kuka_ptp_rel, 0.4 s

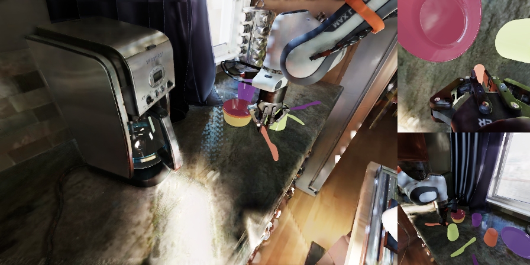R joints -10 -1 8 -147 0 146 -135, 446 -13 34, -1 1 -100, -73 -68 0, 21. Camera 258 541 428, 52 -60 -61, -75 -67 1

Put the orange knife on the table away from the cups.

PTP_REL {A1 0.12, A2 1.66, A3 -0.05, A4 0.02, A5 -0.92, A6 1.34, A7 0.16}
GRIP(0.0)
